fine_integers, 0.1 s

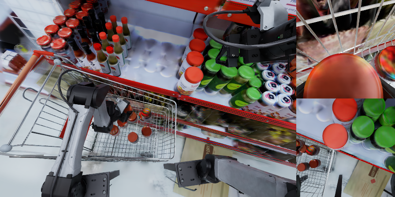R 278 -272 315, 47 0 -88, 1 -100 1, 98. L 375 67 -225, 54 -56 -63, -67 -74 9, 63. Camera 56 6 562, 44 -10 -89, -11 -99 5
27756,-27168,31499,30403,181,7606,9820,37512,6687,-22514,23828,-8616,10847,6272

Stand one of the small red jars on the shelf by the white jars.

27753,-27166,31501,30404,181,7606,9820,37655,5734,-16530,23131,-9251,11432,3961
